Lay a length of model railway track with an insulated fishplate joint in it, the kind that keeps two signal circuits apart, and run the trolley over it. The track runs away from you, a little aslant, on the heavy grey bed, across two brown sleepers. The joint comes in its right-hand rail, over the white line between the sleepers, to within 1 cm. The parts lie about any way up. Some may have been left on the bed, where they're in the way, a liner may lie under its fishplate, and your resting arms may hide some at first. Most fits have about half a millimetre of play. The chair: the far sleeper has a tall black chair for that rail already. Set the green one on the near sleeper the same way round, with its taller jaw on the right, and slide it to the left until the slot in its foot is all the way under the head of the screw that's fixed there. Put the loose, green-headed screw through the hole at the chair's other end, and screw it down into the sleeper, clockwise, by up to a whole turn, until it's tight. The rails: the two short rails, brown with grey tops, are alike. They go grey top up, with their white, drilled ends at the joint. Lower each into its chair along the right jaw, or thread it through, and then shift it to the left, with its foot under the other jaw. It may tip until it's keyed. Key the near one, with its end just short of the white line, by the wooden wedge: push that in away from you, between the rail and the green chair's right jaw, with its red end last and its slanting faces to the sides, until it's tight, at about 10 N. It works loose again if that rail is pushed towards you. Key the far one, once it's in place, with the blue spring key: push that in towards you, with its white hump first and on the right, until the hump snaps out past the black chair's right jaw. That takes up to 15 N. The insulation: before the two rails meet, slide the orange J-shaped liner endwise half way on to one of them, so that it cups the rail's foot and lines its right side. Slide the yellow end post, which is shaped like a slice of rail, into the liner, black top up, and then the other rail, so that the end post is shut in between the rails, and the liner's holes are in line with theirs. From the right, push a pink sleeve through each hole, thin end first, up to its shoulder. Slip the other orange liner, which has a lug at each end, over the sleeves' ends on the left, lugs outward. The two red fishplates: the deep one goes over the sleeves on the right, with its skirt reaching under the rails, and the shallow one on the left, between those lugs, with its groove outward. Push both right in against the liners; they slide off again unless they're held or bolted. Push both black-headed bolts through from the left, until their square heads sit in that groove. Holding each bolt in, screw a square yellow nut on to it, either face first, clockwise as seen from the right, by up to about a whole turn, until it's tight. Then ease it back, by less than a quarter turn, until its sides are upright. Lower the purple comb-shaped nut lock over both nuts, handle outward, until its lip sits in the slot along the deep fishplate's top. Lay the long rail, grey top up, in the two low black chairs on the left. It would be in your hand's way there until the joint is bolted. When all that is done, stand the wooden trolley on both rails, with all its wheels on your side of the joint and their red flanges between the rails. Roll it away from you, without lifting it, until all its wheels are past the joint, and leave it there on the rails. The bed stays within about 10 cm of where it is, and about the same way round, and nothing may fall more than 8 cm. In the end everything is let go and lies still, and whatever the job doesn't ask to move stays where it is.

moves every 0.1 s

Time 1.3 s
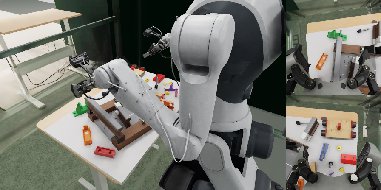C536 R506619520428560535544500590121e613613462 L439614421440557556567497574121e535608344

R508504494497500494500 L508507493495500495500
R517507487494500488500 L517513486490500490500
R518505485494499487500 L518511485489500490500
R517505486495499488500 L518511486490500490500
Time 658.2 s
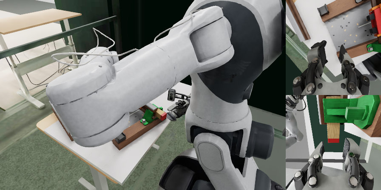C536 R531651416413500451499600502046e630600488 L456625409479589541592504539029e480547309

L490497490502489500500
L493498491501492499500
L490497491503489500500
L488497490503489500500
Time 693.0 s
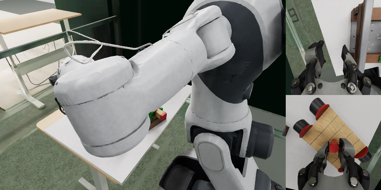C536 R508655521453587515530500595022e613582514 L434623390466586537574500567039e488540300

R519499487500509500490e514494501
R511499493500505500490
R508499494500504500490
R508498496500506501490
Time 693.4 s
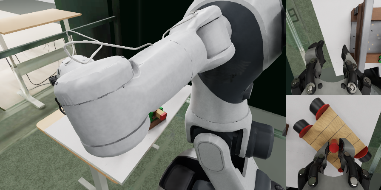C536 R512655518455587519539500592022e617581514 L434623390466586537574500567039e488540300

R509499493500504501490
R508499496500504500490
R506499497500504500490
R505498497500503501490
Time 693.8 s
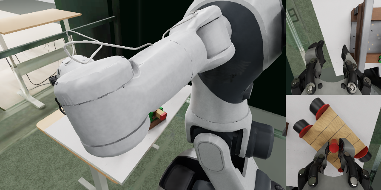C536 R515655515456587521544500590022e619581513 L434623390466586537574500567039e488540300

R506498496500503501490
R506499497501504500490
R504499498
R501499499
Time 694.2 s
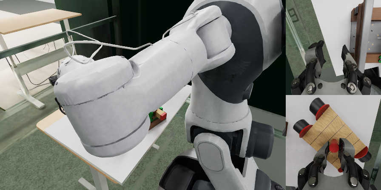C536 R517655514457587524547500588022e620581513 L434623390466586537574500567039e488540300

hold
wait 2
R500503500
R500506500
R500508500
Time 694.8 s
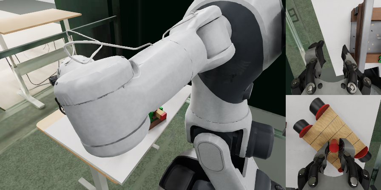C536 R517656515457587524548500588022e620581513 L434623390466586537574500567039e488540300

R499508499
R499506499499500500490
R499506498
R499506499
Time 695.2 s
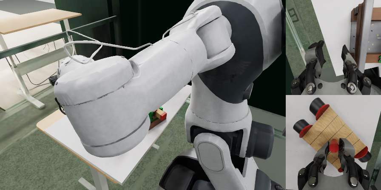C536 R517659515457587523548500588022e619582512 L434623390466586537574500567039e488540300

R500504499
R500502498
hold
R499500499500500501514
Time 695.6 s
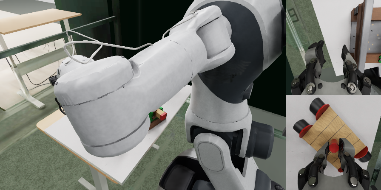C536 R517660515457587523548500588022e619583512 L434623390466586537574500567039e488540300

R499500499500500501510
R500500499500500500508
R501501499
hold
R501501499
R501501499
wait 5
R503495498
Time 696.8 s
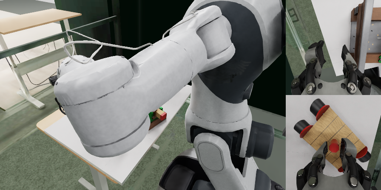C536 R517659514456587524548500588030e620582512 L434623390466586537574500567039e488540300

R506490496
R510482497500499500507
R513477498500499500507
R508484501500492500500
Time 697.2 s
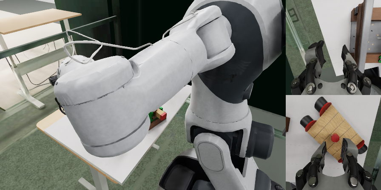C536 R520653512455587521544501590036e623578513 L434623390466586537574500567039e488540300

R504494502500485500500
R503498506501484500500
R501498508502484500500
R501498508501484500500
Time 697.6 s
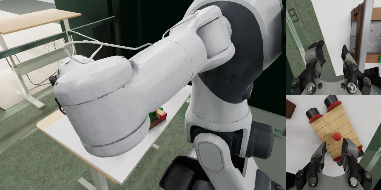C536 R521652511451587509520501598036e626573515 L434623390466586537574500567039e488540300

R501498508501484500500
R501499509501485500500
R501499508501484500500
R500499508501484500500
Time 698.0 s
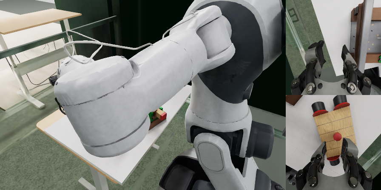C536 R522652512451587496495501600036e627570517 L434623390466586537574500567039e488540300

R500498509501484501500
R500498508501484501500
R500499508501485500500
R499499507501492500500
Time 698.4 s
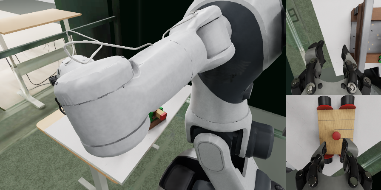C536 R523652514453587486473501596036e625569517 L434623390466586537574500567039e488540300

R497498504
R498498500
R498499500
R499499501
R499499501
R499499501
R499499501
R499498501
R499499501
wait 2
R495505500
R492510499
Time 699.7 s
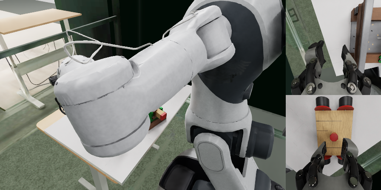C536 R521653515453587486472500596036e624570517 L434623390466586537574500567039e488540300

R492511497
R493509497
R496505498
R496504499
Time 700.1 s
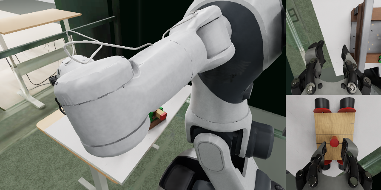C536 R519657514453587486472500596036e622573517 L434623390466586537574500567039e488540300

R496505499
R496506498
R496506498
R496505499
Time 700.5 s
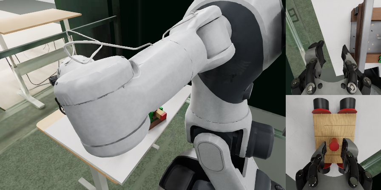C536 R518659514453587486472500596036e620575516 L434623390466586537574500567039e488540300

R497503499
R498501499
hold
R499500500500500501464
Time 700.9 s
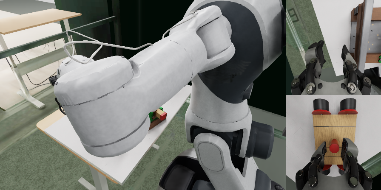C536 R517660514452587486472500596030e620575516 L434623390466586537574500567039e488540300

R500500500500500501464
R501500500500500500477
R501500500500500499479
R501501500500500499479
